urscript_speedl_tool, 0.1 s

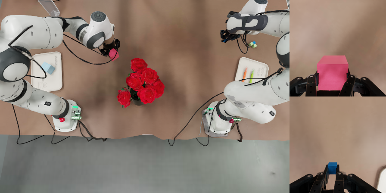R 571 1013 646, -2 100 -2, 98 2 -20, 19. L -221 999 538, -1 100 -1, 81 1 59, 57. Camera 1122, 0 97 23, 100 0 0

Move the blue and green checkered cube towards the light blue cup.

speedl(in_tool([-0.010, -0.090, -0.004, 0.01, 0.01, -0.27]), a=5) # right
rq_move(255) # right
speedl(in_tool([0.042, -0.074, -0.006, 0.00, 0.03, -0.09]), a=5) # left
rq_move(208) # left
